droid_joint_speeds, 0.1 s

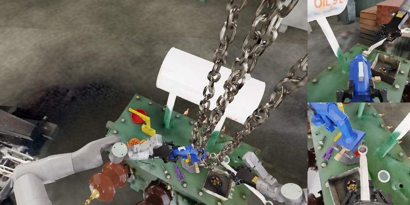R joints 62 59 -72 -83 46 22 49, 501 -199 164, 28 67 -69, 92 -38 0, 16. L joints -44 57 66 -108 -60 10 -11, 468 41 189, 52 -80 -31, -84 -54 0, 32. Camera 149 0 1107, 47 22 -86, 43 -90 0

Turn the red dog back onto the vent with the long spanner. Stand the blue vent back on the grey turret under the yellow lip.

[0.00, 0.00, 0.00, 0.00, 0.00, 0.00, 0.00, 1.00, 0.13, -0.06, 0.06, 0.15, 0.11, -0.21, -0.03, 1.00]
